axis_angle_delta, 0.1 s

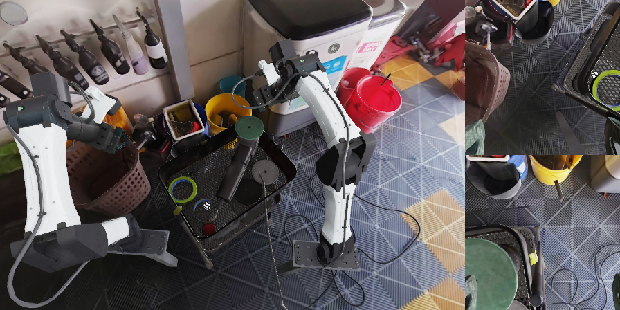R 450 -101 211, 36 19 -92, 50 -87 1, 97. L 231 345 275, 43 -16 -89, -34 -94 1, 83. Camera -123 1 861, 48 1 -88, 7 -100 2

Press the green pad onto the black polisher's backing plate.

right position: 0.6 -2.2 1.1; rotation: 0.89 -0.45 0.09 2.1; gripper: 9.8
left position: 0.0 0.0 0.0; rotation: 0.36 -0.22 0.91 0.1; gripper: 8.3
